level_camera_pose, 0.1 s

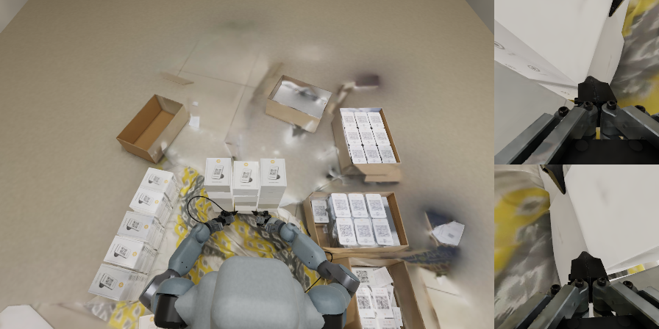R 52 1414 432, -64 53 56, 24 -56 80, 0. L -47 1413 431, 62 53 57, 33 48 -81, 0. Camera 1499, 1 88 48, 100 -1 0
R513853358436553556524444580000 L488853358562553557533548419000

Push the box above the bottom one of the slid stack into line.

R513853360436553556524444580000 L489853359563553557533548419000
